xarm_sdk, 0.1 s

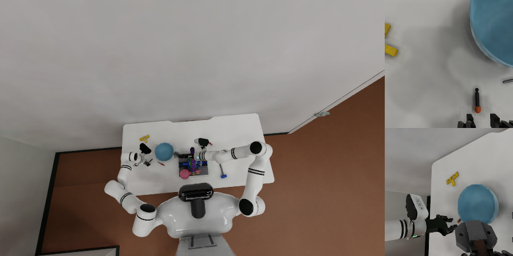R 313 73 258, 18 73 -66, 6 -68 -73, 14. L 340 358 40, 5 -5 -100, -72 -69 0, 29. Camera 74 11 1396, 36 -2 -93, -10 -100 -1
right.set_servo_cartesian([312.9, 72.9, 257.7, -131.9, -9.8, -5.5])
right.set_gripper_position(203)
left.set_servo_cartesian([340.3, 357.7, 40.2, -179.8, -4.3, -46.4])
left.set_gripper_position(427)

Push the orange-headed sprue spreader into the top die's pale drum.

right.set_servo_cartesian([313.0, 72.9, 257.8, -131.8, -9.8, -5.5])
right.set_gripper_position(0)
left.set_servo_cartesian([342.3, 355.1, 30.3, -179.8, -4.3, -46.6])
left.set_gripper_position(420)
